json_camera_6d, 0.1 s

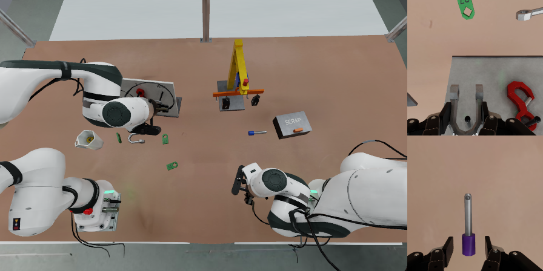R 213 259 885, 0 35 94, 34 -88 32, 48. L -205 -131 839, 7 -21 98, -99 -10 5, 46. Camera 935, -1 -36 -93
{"right": {"position": [0.213, 0.259, 0.885], "rotation": [-0.941, -0.316, 0.119, 0.338, -0.884, 0.324], "gripper": 0.048}, "left": {"position": [-0.205, -0.131, 0.839], "rotation": [-0.088, 0.972, 0.216, -0.994, -0.101, 0.050], "gripper": 0.046}}

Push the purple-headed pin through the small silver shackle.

{"right": {"position": [0.213, 0.259, 0.885], "rotation": [-0.944, -0.304, 0.130, 0.330, -0.882, 0.336], "gripper": 0.008}, "left": {"position": [-0.205, -0.131, 0.839], "rotation": [-0.089, 0.972, 0.217, -0.994, -0.101, 0.048], "gripper": 0.007}}
